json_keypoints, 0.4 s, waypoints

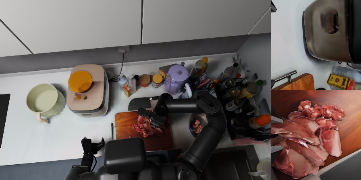R 299 -186 130, -1 0 -100, 87 -50 0, 43. L 256 229 110, 81 -12 -57, -15 -99 -1, 107. Camera 65 -45 1342, 38 -3 -93, -10 -99 -1
{"right": {"points": [300.0, -185.9, 249.9, 272.2, -170.8, 130.0, 326.6, -201.9, 129.9]}, "left": {"points": [158.3, 242.9, 178.7, 246.3, 166.4, 109.5, 265.2, 291.5, 110.8]}}

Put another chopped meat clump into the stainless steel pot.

{"right": {"points": [310.8, -78.3, 226.5, 281.6, -66.5, 106.5, 339.7, -90.0, 106.5]}}
